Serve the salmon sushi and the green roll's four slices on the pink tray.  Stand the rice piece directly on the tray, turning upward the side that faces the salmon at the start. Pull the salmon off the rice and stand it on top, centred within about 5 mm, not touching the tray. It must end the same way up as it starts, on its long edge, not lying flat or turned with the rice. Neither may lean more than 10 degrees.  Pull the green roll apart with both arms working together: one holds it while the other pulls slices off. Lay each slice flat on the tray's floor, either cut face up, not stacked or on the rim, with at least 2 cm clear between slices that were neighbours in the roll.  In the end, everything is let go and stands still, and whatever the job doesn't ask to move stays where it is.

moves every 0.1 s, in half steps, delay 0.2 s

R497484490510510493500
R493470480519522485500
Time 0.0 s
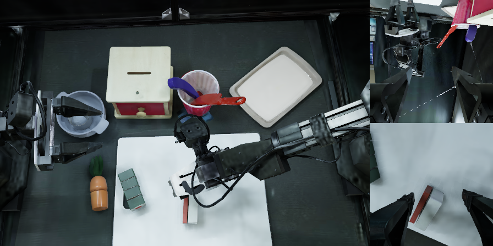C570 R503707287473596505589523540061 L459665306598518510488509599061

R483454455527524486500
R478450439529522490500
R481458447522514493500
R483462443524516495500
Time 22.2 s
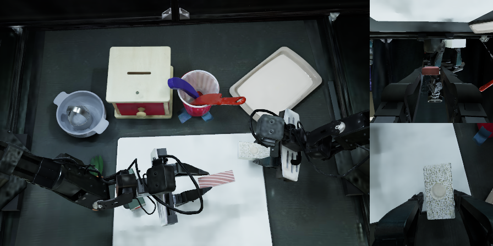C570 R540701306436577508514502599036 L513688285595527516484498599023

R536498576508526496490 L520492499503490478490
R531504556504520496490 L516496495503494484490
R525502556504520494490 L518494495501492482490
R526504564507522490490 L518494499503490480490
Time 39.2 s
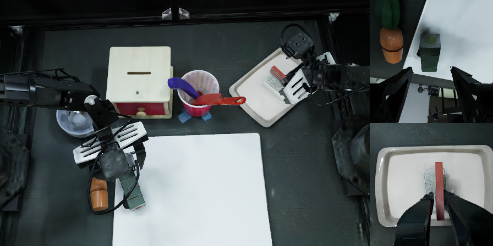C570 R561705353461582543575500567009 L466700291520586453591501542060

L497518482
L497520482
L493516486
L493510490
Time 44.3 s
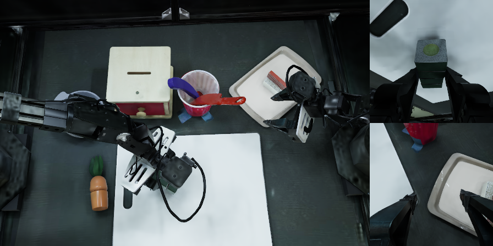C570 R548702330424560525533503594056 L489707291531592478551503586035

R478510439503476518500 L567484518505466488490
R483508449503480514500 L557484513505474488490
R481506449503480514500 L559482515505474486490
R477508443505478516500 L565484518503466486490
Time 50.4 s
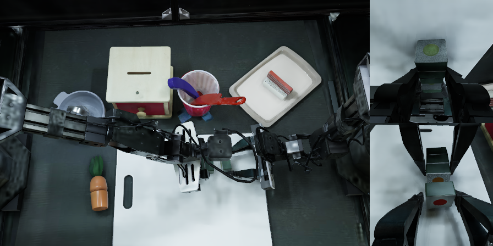C570 R524711301407534490490500599037 L513712300551586503494501600035

R552484563484536473490
R550486565484536471490
R548486569486536469490
R546488567486536467490 L500502500500500502515
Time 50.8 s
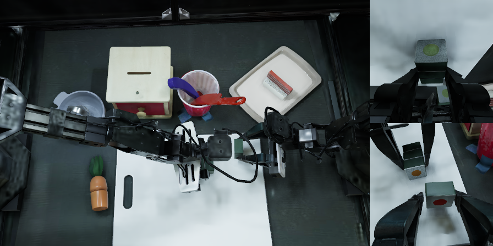C570 R531707310411546504509509599037 L513712300551586503494501600035

R546490565484534467490 L502498498500500500515
R538486564484530467490 L494496500500500500511
R536484564484528467490 L488494499
R538482562486526463490 L480494499
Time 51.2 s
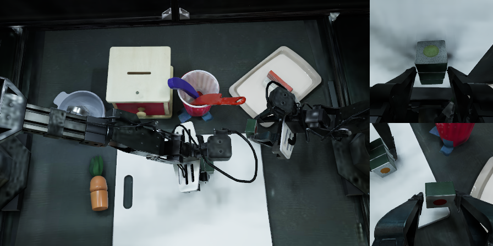C570 R539705322424563517532513594037 L512712300550586503493501600048

R541480558486522461490 L470496498
R543476557486520461490 L482492497
R545472557484518459490 L490490497
R545470557482516461490 L496490500
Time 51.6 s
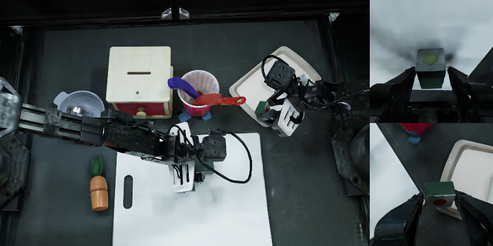C570 R547702332443580520549513586037 L509713299550587503494501600049

R547468555480516461490 L498490500
R547472553478514461490 L498490500
R549474553476512461490 L498490498
R549482553474512462490 L498494500
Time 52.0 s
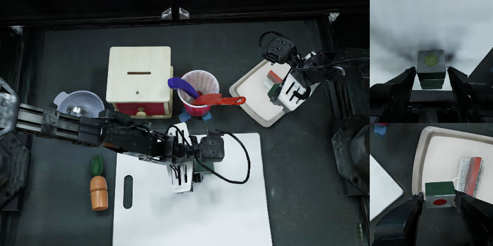C570 R555698341466593515560509580037 L509713299550587503494501600049

R549486553474512462490 L500494500
R547496551474510464490
R547504549472510464490
R543516545472510464490
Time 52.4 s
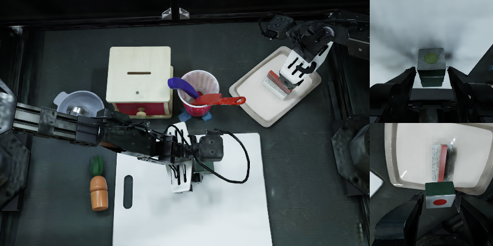C570 R564695350490599502567506574037 L508712299551586503494501600049

R542528538470510464490
R534534530472508468490
R527536520475508475490
R521530513481506479490
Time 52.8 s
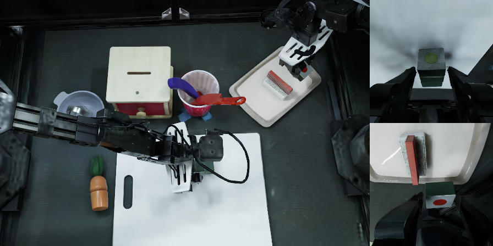C570 R572699357511598484572503569037 L508712299551586503494501600049

R512518509489504487490
R506514506494502494490
R502514506
R500516506
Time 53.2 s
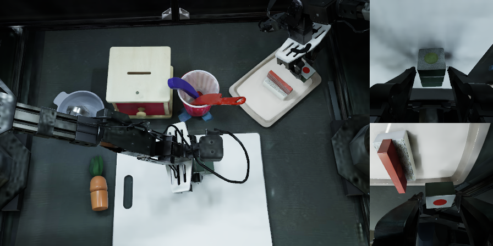C570 R575705358521594474574502567037 L508712299551586503494501600049

R500514506
R502514502 L498504502
R504514500
R504514500
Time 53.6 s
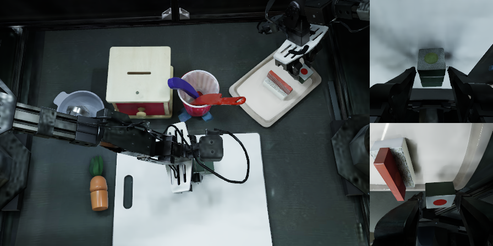C570 R575707359521594473574502567037 L508712299551586503494501600049

R506512496
R506506496
R506502496
R506500496
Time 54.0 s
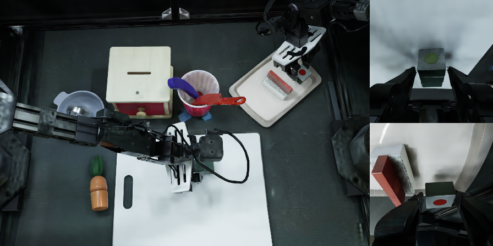C570 R574710359521594474574502567037 L508712299551586503494501600049

R506500496
R508500494
R506500496
R504500498
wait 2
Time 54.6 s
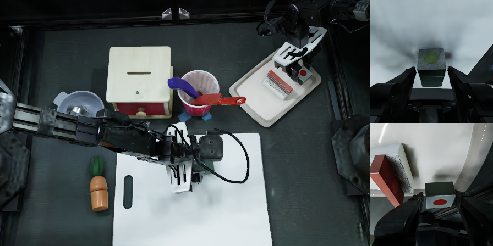C570 R575710359521594473575502567037 L508712299551586503494501600049

R502516500
R504532504502502500490
R504534502
R502528500
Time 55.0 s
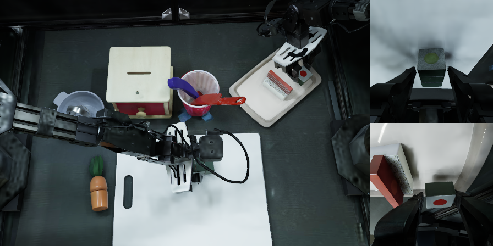C570 R575711359522594473575502566037 L508712299551586503494501600049

R500516500
R500508500
hold
hold
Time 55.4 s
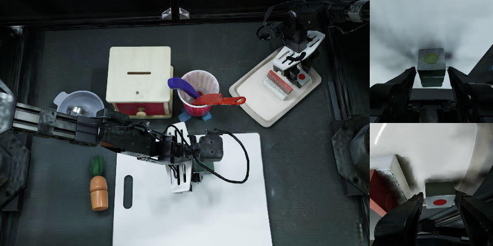C570 R576715359521594474575501566037 L508712299551586503494501600049

R500502500500500500514 L500500500500500500475
R498502500500500500510 L500500498500500500475
R500502500500500500506 L500500500500500500486
R500500498 L500500500502500500490
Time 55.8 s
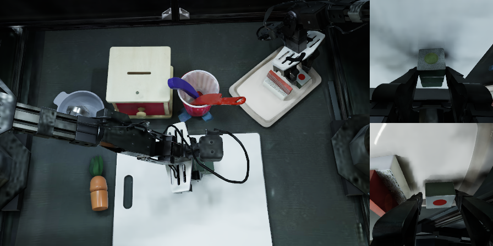C570 R576715359521594474575501566042 L508712299551586502494501600037

L500500500500500500490
L502498500500500500490
R498486500
R500474500
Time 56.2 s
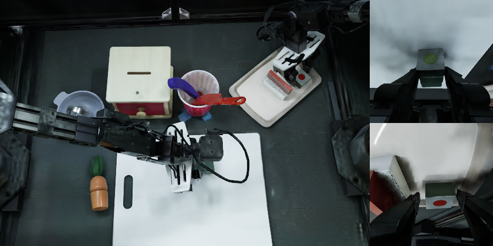C570 R576716359521594474575501566046 L508712299551586503493501600035

R500446502
R496424506
R493438510
R478444503513494515511
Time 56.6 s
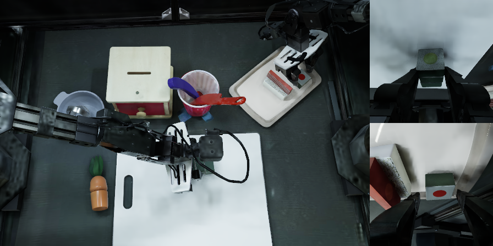C570 R577711358523593472575501566046 L508712299551586503493501600035

R462438498522488527511
R449440481528484536506
R444450465528482538500
R441466454528482538500
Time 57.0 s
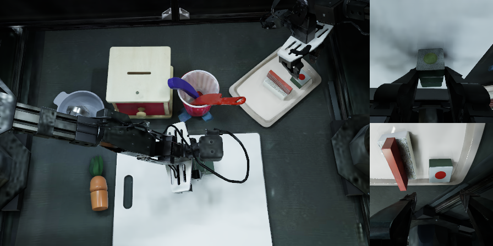C570 R574701358515597480574503568055 L508712299551586503493501600035

R439478448528482538500
R439492444526484538500
R439500442526484538500
R441510441524484539500
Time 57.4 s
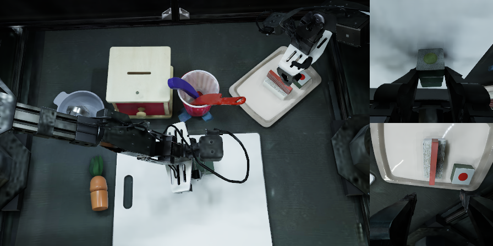C570 R564696350494600497565506575056 L508712299550586503493501600035

R441516439524482539500
R445520441522484539500
R445524441522484539500
R449524441520482539500
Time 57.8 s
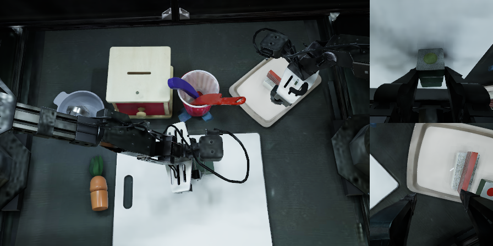C570 R555699340471595510556508582056 L508712299550586503493501600035

R451524441520480541500
R453522441518478541500
R455520439516476541500
R457516439516474539500
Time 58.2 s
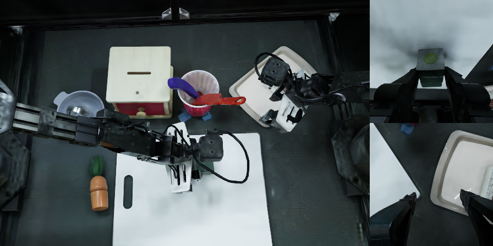C570 R547703331448584517546511588056 L508712299550586503493501600035

R457514441516476537500
R459508444514476537500
R461506442512472535500
R457504441512470535500
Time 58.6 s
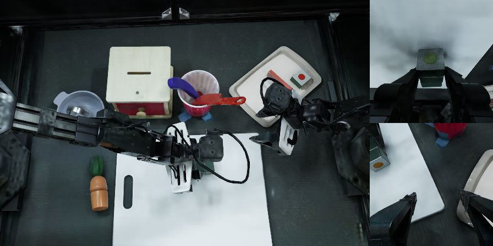C570 R540706320427567514529511595056 L508712299550586503493501600035

R460506438512468533500
R460506438514466531500
R458508435514464531500
R453510441512468529500
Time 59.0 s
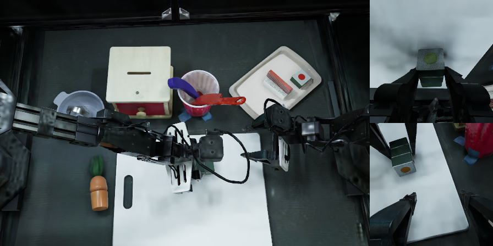C570 R533707311414550505510508599056 L508712299550586503493501600035

R445510449510472527500
R460506464507482516500
R461506478503490510500 L498504502
R461510486502496504500
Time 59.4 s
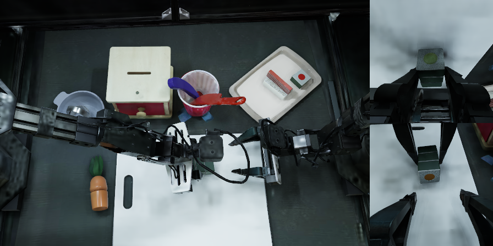C570 R526709303407537493493501600056 L508712299551586503493501600035

R459510490
R465510490
R473506490
R477502491
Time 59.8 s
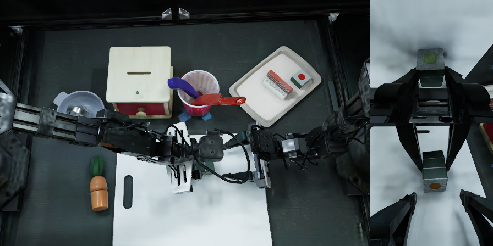C570 R520711301407535491491500600056 L509712299551586503493501600035

R478502491
R478502493
R478502493
R476500493
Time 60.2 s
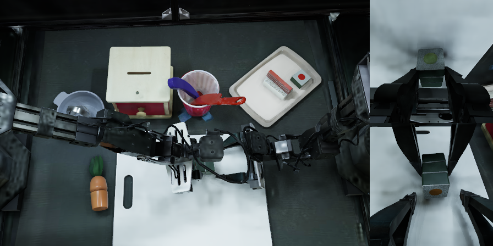C570 R517712301407535491491500600056 L509712299551586503493501600035

R480498491
R486496491
R492496492
R494498492
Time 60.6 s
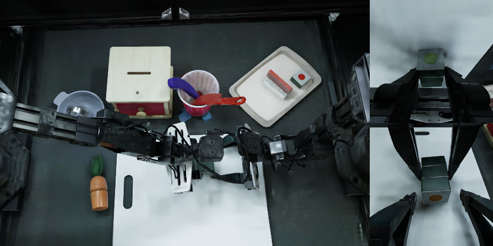C570 R514713301407535491491500600056 L509712299551586503493501600035

R492496494
R492496492
R494496494
R498498496
hold
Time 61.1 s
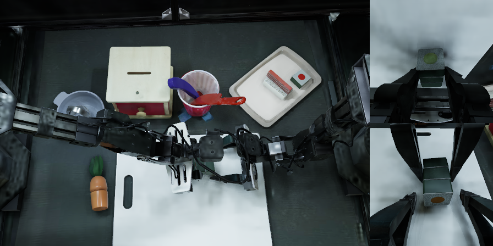C570 R513713300407535491490500599056 L509712299551586503493501600035

hold
hold
R498500500500498502470
R500500502500500500470
R498498502500500500481
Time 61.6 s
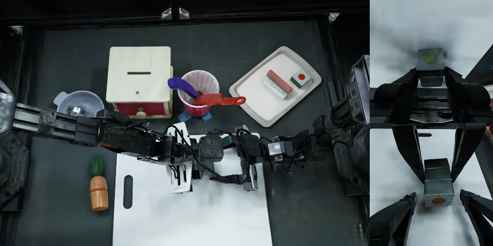C570 R513713300407534490489500599050 L509712299551586503493501600035

R500498504500500500490
R500498502500500500490
R500498502500500500490
R508496502
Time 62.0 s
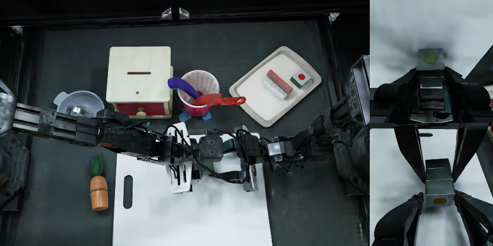C570 R513713299407534490489499599036 L508712299551586503493501600035

R516496503
R536490506
R552482507
R561478520496508494490
R563480528493514486490
R566486540489522475490
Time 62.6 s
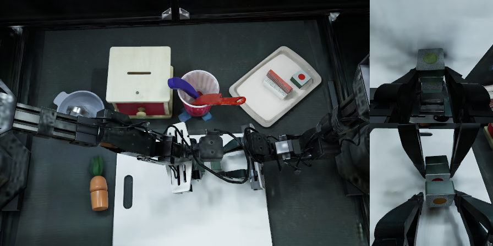C570 R518711300407534490489500599036 L508712299551586503493501600035

R567490548486528469490
R565492550484530465490
R565494550482532465490
R563498548482532465490 L502496498500500498515
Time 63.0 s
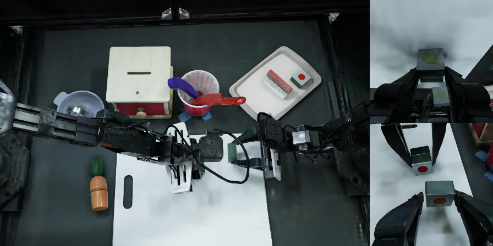C570 R528707307411546499502506600036 L508712299551586503493501600035

R559500546482532465490 L500500498500500500515
R556504543482530463490 L492496500500500500511
R548500541480528463490 L484496497
R536494538480526465490 L472496496
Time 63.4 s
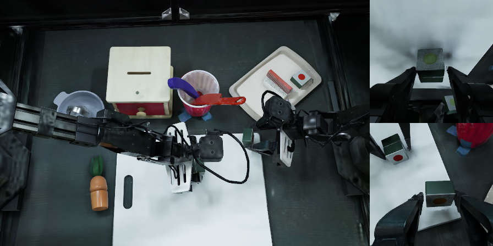C570 R538705315423563509523513596036 L508712299550586503494501600048

R530492536482524465490 L470490496
R524492535482524463490 L480486497
R522492535486518459490 L494486496
R520492535484516459490 L500488496
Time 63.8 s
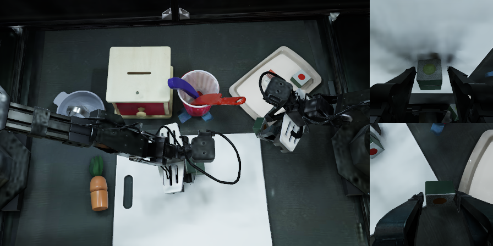C570 R545704321441580511542518589036 L503714299549587503493500600049

R516492533482518459490 L502488496
R514494533480516461490 L502488496
R512494533478516461490 L502488498
R510492535476516461490 L502490498
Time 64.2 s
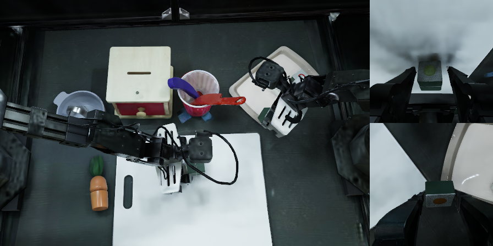C570 R549703327463593508555514583036 L502713299549587503493500600049

R506492534476514461490 L500496500
R506492534476512461490
R504492534476512463490
R506498532476512463490
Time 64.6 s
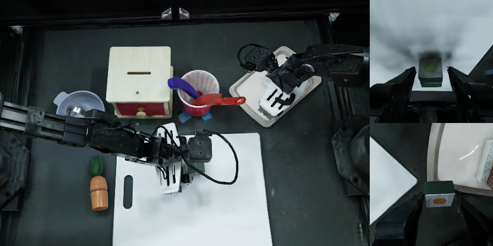C570 R551701333487599498565510575036 L503712299550586503493501600049

R506504530474512462490
R507514524474512462490
R511522519474512462490
R507518512483510475490
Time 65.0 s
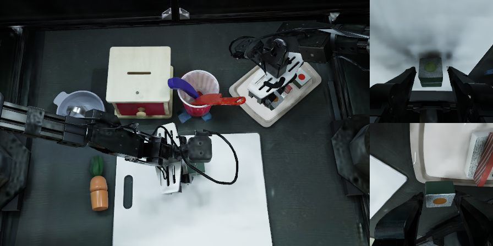C570 R553701338509598483572505569036 L503712299550586503493501600049

R502518508493504490490
R496518504
R496520504
R498520502
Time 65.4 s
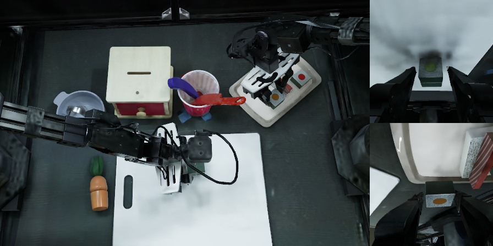C570 R554704339521594474575501566036 L503712299550586503493501600049

R500520500
R502520498
R504520496
R504516496
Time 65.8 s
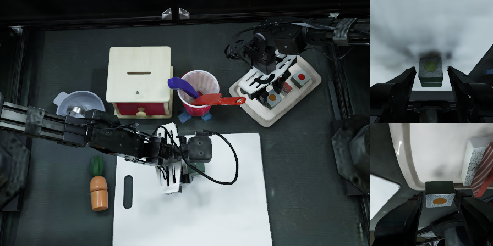C570 R553707340520595475575501566036 L503712299550586503493501600049

R504510496
R506506496
R506506494
R506506496
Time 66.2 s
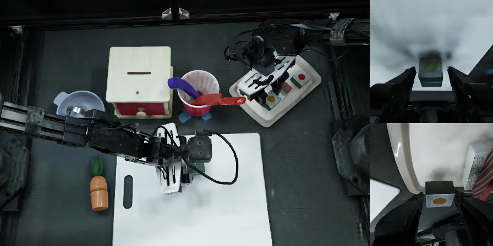C570 R553709340520595475575501566036 L503712299550586503493501600049

R506504496
R504504496
R504500498
R502502498
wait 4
R496502502500502500490
R490504501500504500490
R492512502
R492518504
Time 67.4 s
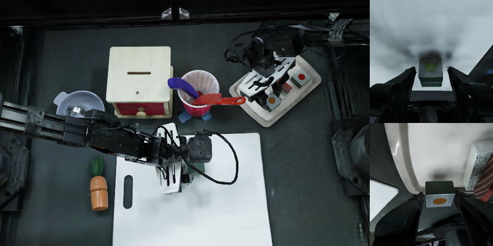C570 R554710340521594474575501566036 L503712299550586503493501600049

R492520504
R494520504
R496512502
R496504502
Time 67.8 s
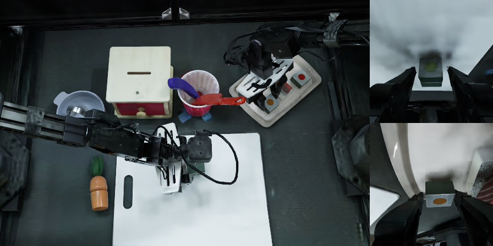C570 R553713340521594473576501565036 L503712299550586503493501600049

hold
hold
R498500500500500500514 L500500500500500500475
R498500500500500500510 L500500500500500500475
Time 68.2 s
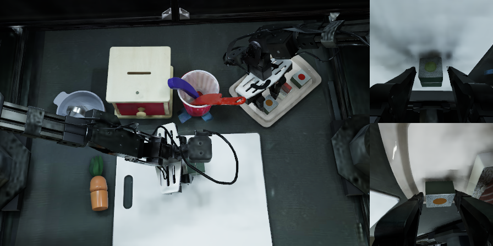C570 R553714340521594473576501565036 L503712299550586503493501600049

R498500500500500500506 L500500500500500500486
L502500500500500500489
L500500500500500500489
L500500500500500500489
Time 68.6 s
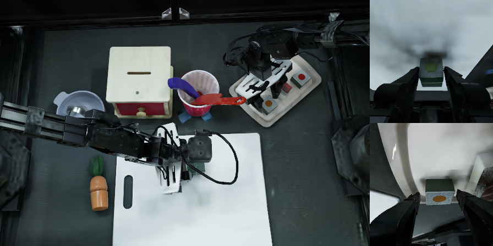C570 R553714340521594473576501565046 L503712299550586503493501600036

R498488500
R498476500
R496448500
R492422504
R492438506
R490448501511492515511
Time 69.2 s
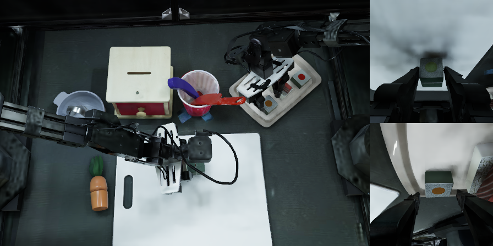C570 R553710339523593472576501565046 L503712299550586503493501600036

R486450499521486525511
R491456489526482534507
R493466480526478536500
R495480476526480536500
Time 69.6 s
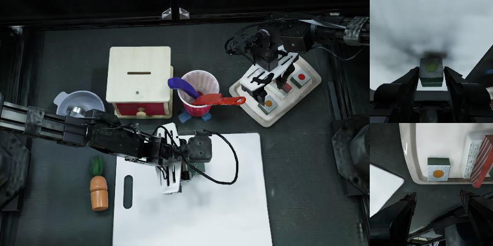C570 R552701340515597480574503567055 L503712299550586503493501600036

R498490474524482535500
R498498470522482535500
R500504468522482533500
R496506466522482535500
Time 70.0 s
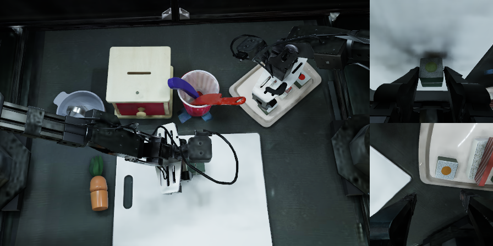C570 R551698336495600495565507575056 L503712299550586503493501600036

R494510464520482535500
R492514463520482537500
R490514463520482537500
R488514461518480539500
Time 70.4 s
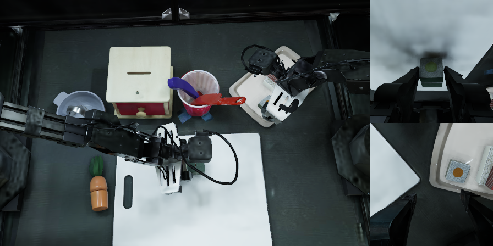C570 R551699330473596506556510582056 L503712299550586503493501600036

R486516461518480539500
R478518461516478539500
R472518458514478537500
R464518456512476537500
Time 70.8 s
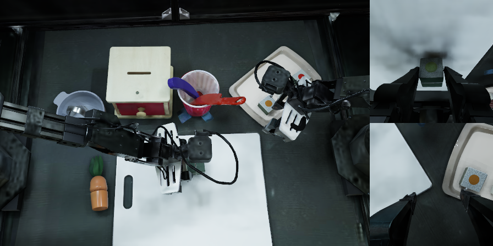C570 R548701324450586512543513589056 L503712299550586503493501600036

R461522454512474537500
R453522453514474537500
R449522453512478535500
R445520453512476535500
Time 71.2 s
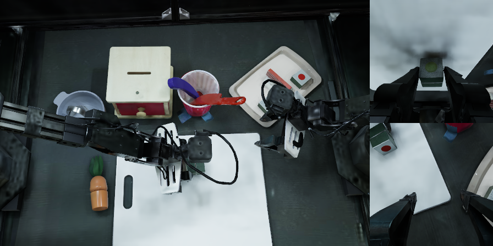C570 R541703317430571509526514596056 L503712299550586503493501600036

R441518452512472535500
R439518450514470535500
R435516448514470535500
R427510450516470535500
